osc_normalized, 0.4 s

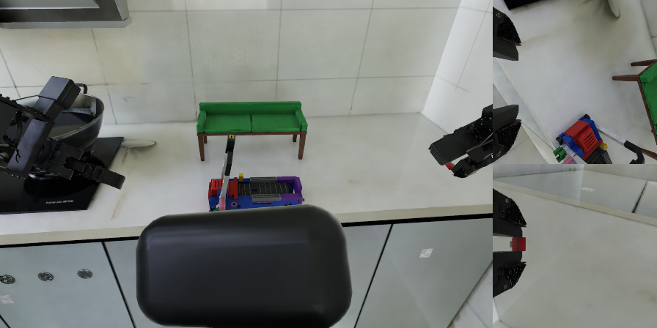R 544 -563 123, 52 -21 -83, 84 31 45, 17. L 483 273 174, 55 -32 -77, -50 -86 0, 55. Camera -67 20 562, 83 -7 -55, -8 -100 0

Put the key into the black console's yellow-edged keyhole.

[0.017, 0.270, 0.108, 0.159, -0.028, -0.028, 1.00, 0.000, 0.000, 0.000, 0.000, 0.000, 0.000, -0.36]
